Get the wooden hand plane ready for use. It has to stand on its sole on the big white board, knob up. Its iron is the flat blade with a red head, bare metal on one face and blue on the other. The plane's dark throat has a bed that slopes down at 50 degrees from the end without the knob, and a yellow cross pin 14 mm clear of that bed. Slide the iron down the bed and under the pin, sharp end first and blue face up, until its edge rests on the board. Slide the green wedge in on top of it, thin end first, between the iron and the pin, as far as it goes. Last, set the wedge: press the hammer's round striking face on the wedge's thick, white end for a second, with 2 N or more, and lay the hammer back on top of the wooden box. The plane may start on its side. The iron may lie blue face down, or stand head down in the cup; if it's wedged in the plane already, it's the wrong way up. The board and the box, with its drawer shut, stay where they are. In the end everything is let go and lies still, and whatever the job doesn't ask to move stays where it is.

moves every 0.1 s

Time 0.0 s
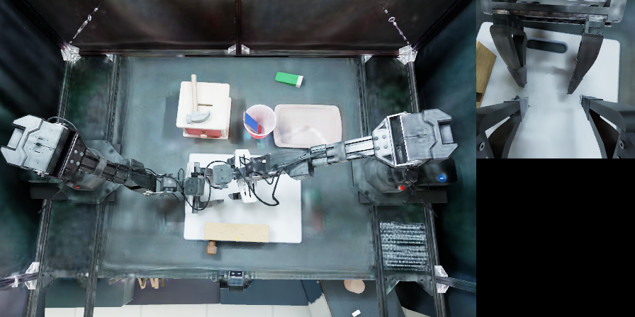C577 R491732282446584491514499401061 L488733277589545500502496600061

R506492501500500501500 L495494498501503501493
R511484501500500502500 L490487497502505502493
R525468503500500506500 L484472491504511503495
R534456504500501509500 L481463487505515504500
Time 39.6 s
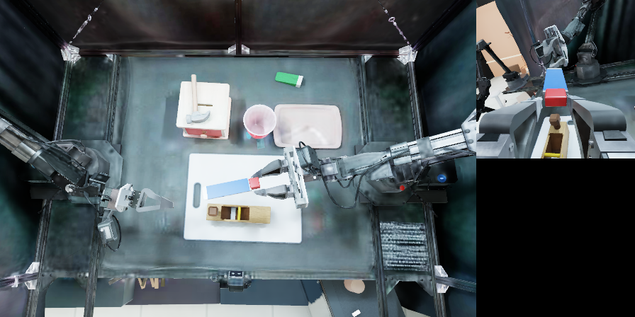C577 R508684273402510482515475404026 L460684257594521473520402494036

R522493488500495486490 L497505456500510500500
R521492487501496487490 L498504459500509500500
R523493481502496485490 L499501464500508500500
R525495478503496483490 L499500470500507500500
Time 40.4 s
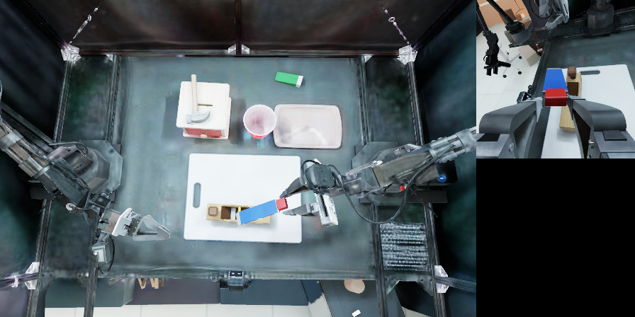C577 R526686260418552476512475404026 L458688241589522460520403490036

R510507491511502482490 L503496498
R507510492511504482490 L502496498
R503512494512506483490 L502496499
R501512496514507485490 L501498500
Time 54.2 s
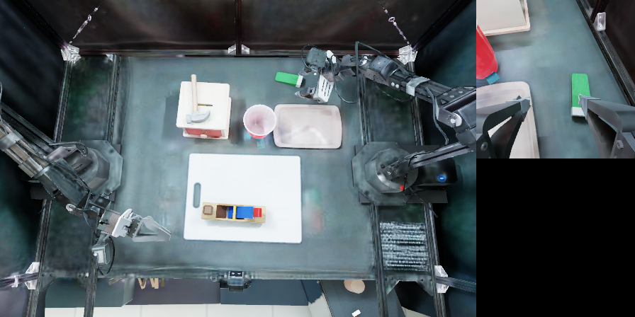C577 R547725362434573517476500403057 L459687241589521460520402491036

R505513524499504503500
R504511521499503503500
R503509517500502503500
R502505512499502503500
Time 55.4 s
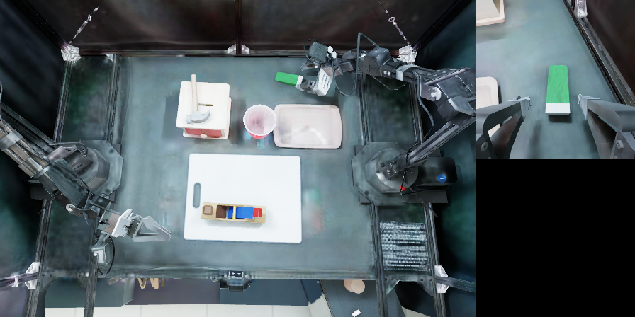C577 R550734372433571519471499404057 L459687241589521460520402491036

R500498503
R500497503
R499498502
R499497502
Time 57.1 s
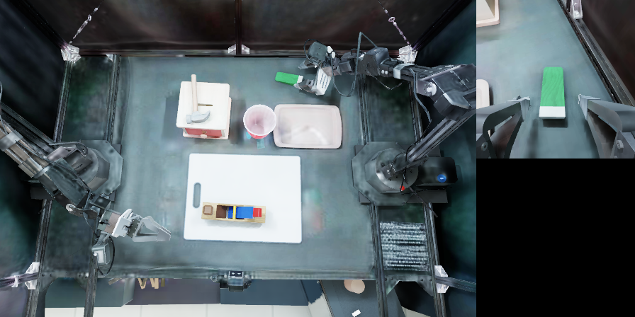C577 R549735374431569522470500405057 L459687241589521460520402491036

R501511495
R501512495
R501511495
R502512494
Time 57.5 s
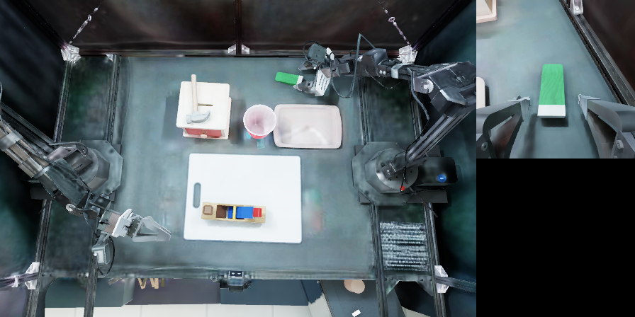C577 R549738374431569522470500405057 L459687241589521460520402491036

R501512494
R501511494
R501511495
R501511494
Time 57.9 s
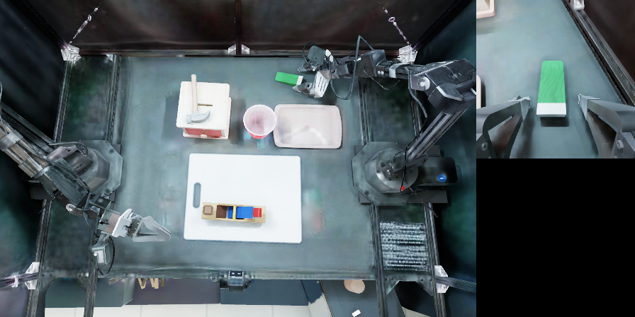C577 R549740374431569522470500405057 L459687241589521460520402491036

R501510495
R501511495
R501512494
R502511494
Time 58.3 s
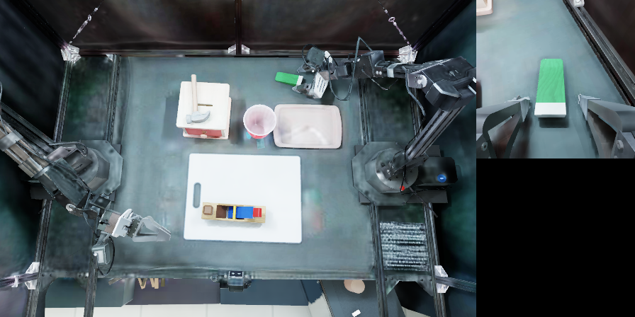C577 R548742374430568522469500405057 L459687241589521460520402491036

R500500500500500500500
R500500500
hold
hold
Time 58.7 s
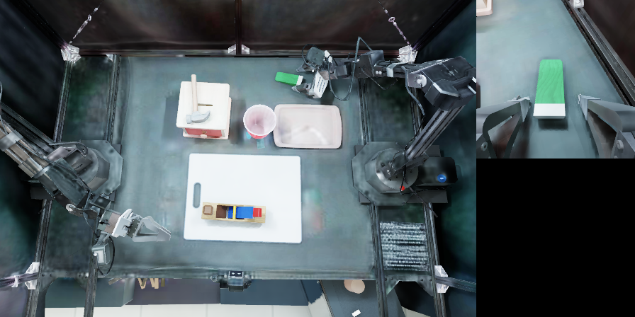C577 R548742375430568522470500405057 L459687241589521460520402491036

hold
R501501498
R502500494499499499500
R504500489498499498500
R503499490498499498500
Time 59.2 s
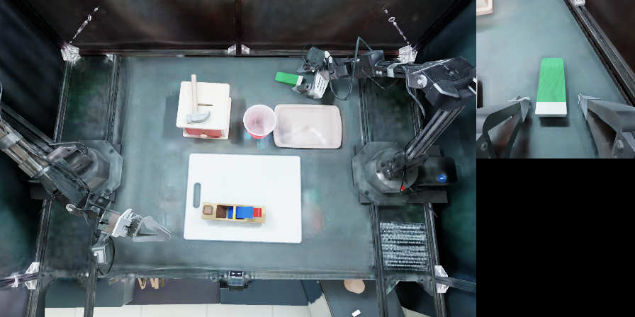C577 R549742374431569521470499405057 L459687241589521460520402491036

R502499494
R501499495500499499460
R501499496500499500460
R500499496500499500460
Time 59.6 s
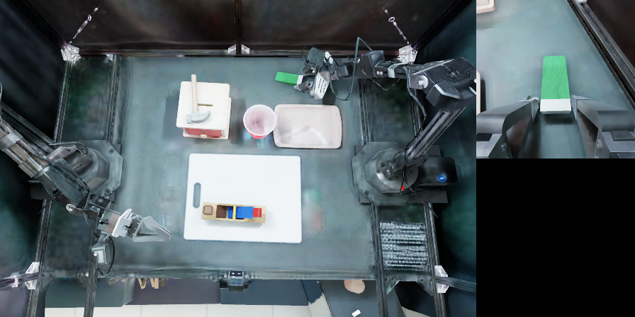C577 R549742373431570521470499405035 L459687241589521460520402491036

R500499496500500500466
R500499497500499500466
R500499498500499500466
R499491497
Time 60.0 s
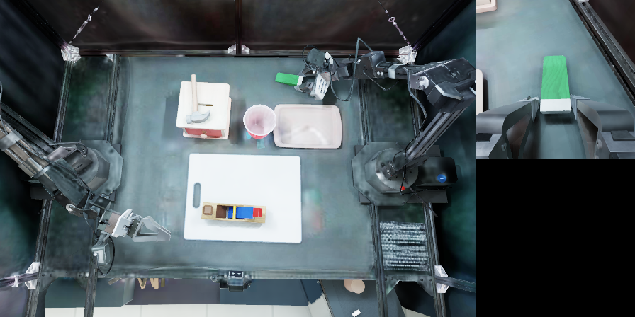C577 R549742372432570520470498404035 L459687241589521460520402491036

R498483495500500499490
R497469492500499497490
R494460487500498494490
R491456482501497492490
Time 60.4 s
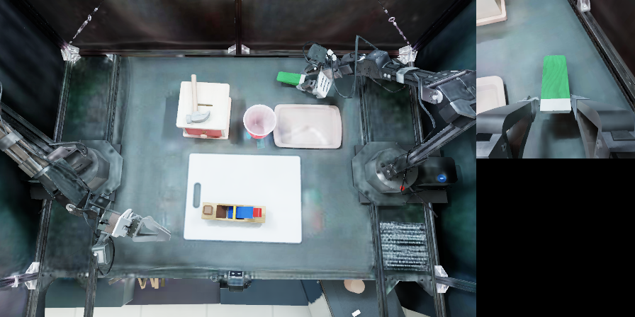C577 R549732368435574518469496405035 L459687241589521460520402491036

R490457480502495491490
R488456477502495490490
R488454474502495490490
R486452469502495490490
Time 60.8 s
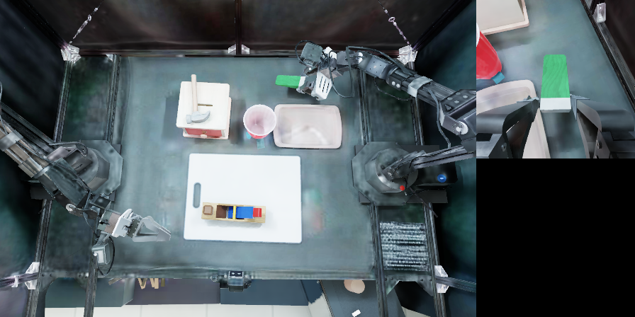C577 R546718358444582514472497404034 L459687241589521460520402491036

R485451466501495490490
R483452462501495489490
R482452460502495490490
R480455457502495490490
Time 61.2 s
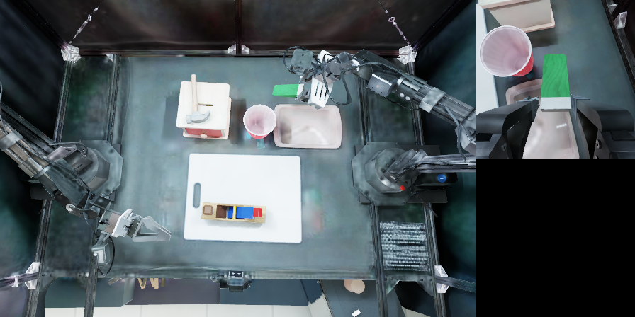C577 R542703343456589510475499403034 L459687241589521460520402491036

R479456455501496491490
R481463459501497492490
R482469464501497494490
R483472468501497494490
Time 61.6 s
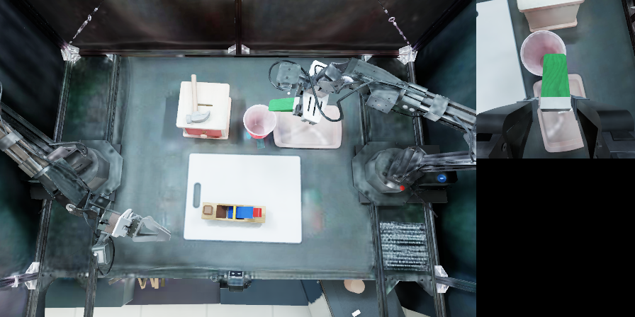C577 R538693328466594508478501402034 L459687241589521460520402491036

R487480480501498497490
R485484478501498497490
R484485474500499495490
R481483466499497494490
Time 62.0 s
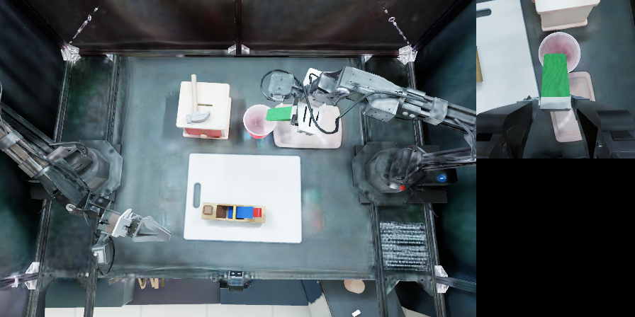C577 R535687318472596508479502402034 L459687241589521460520402491036

R484488476500497496490
R484490476500498496490
R483490472500499495490
R480488463500497494490
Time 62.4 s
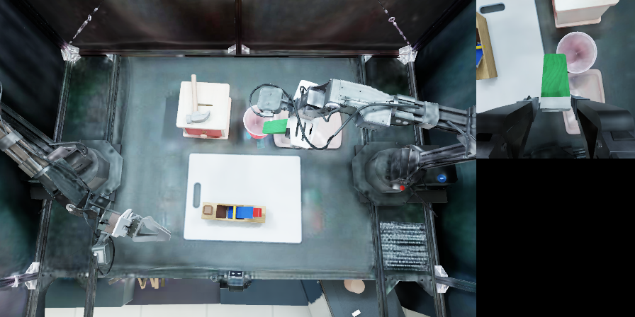C577 R531683308479598506481502402034 L459687241589521460520402491036

R483492473500497496490
R484495474500498496490
R482495470499499495490
R480495462499498494490
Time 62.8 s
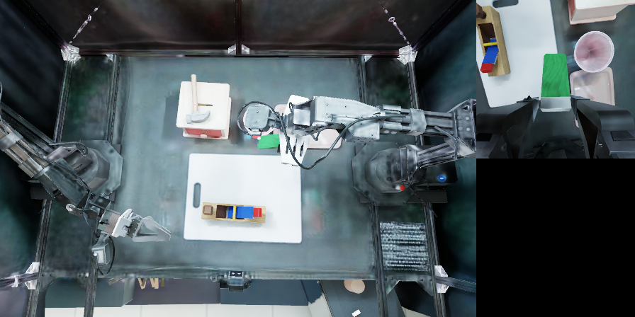C577 R528682298486599505483502401034 L459687241589521460520402491036

R484496471500497496490
R484498472500498496490
R482500469499499495490
R480502461499498494490
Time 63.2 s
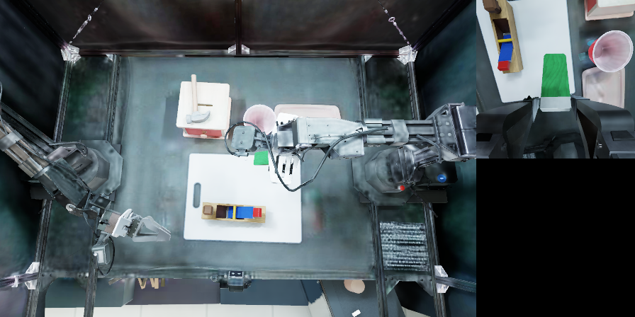C577 R524682288494600503485502401034 L459687241589521460520402491036

R484501471499497496490
R485504471499497495490
R483507469499498494490
R481509461498498493490
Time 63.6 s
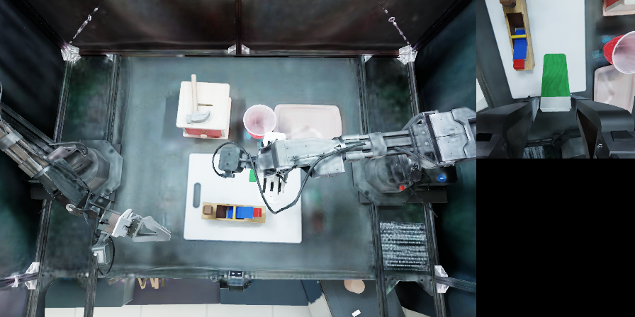C577 R520684278502600502487502401034 L459687241589521460520402491036

R486506469499498495490
R486510472499498494490
R484514471498498493490
R482518465498497491490
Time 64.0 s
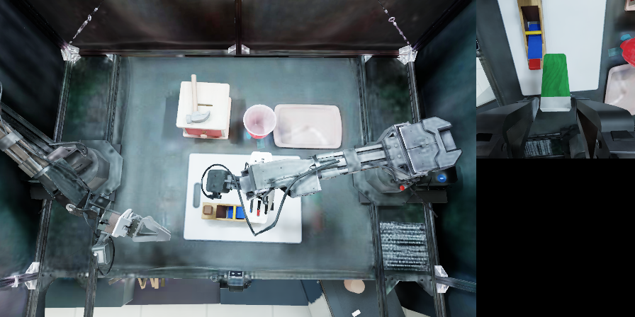C577 R516689268512599501489502401034 L459687241589521460520402491036

R484524467498496491490
R486527473498497491490
R487525479498498493490
R490515486498499496490
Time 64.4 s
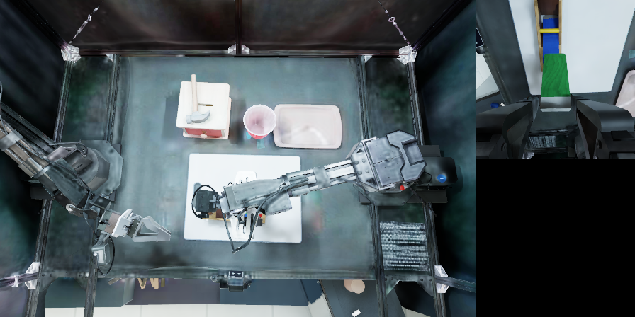C577 R512698260524597499493501400034 L459687241589521460520402491036

R492512491
R493512493
R493514494
R496514495
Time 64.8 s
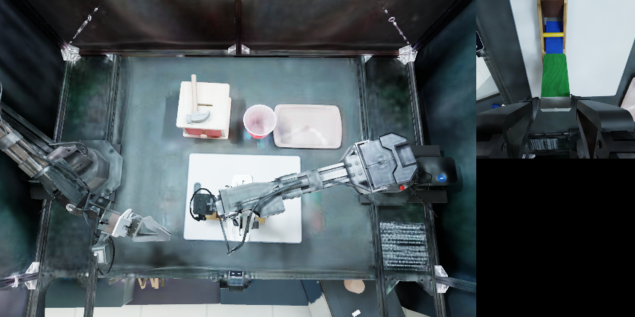C577 R511702259525597498492500400034 L459687241589521460520402491036

R497512496
R497509496
R497509496
R497509496
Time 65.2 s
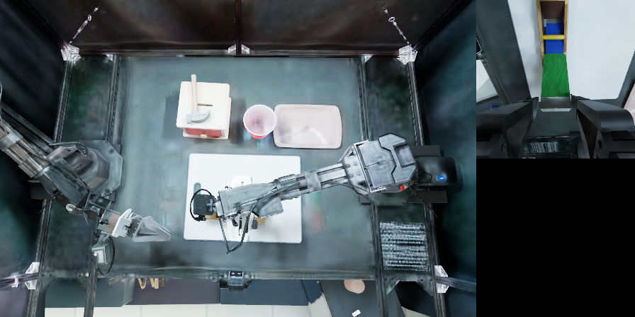C577 R511705259525597498492500400034 L459687241589521460520402491036

R497510497
R497508496
R497505497
R498502497
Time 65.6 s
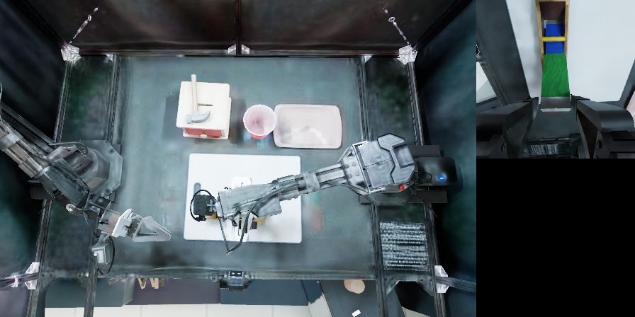C577 R510707259525597498492500400034 L459687241589521460520402491036

R498502497
R498501496
R498501497
R498501497
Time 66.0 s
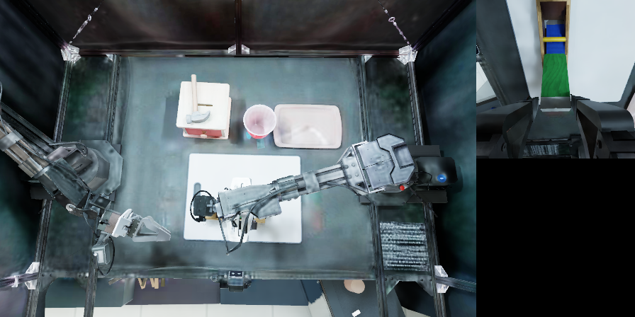C577 R510708259525597498492500400034 L459687241589521460520402491036

R498500498
R498500499
R499498499
R499499499
R499498500
R499498500
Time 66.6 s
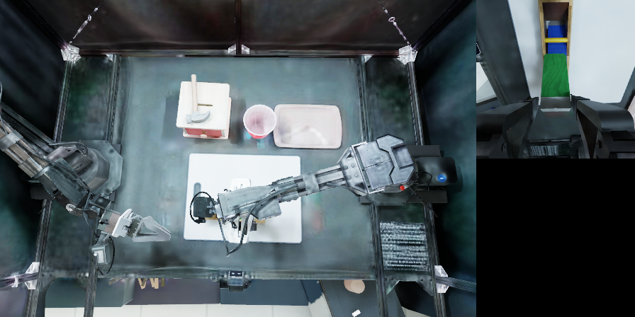C577 R510708258524597498493500400034 L459687241589521460520402491036

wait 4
R500501501
R500504501
R499507501500500499490
R499510501
